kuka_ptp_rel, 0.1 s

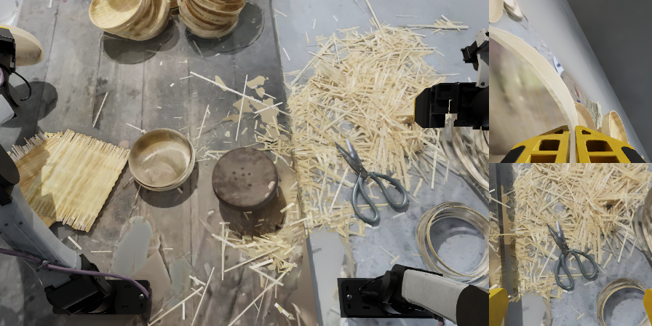R joints -12 77 99 -83 -6 -10, 279 -350 321, 49 1 -87, 1 -100 -1, 94. L joints 28 125 85 33 13 -58, 573 577 205, 96 27 -12, 24 -48 85, 1. Camera -23 -14 801, 40 2 -92, 0 -100 -2

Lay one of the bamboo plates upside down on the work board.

L: PTP_REL {A1 0.29, A2 1.28, A3 -0.28, A4 3.64, A5 -0.76, A6 -3.61}
L: GRIP(0.0)
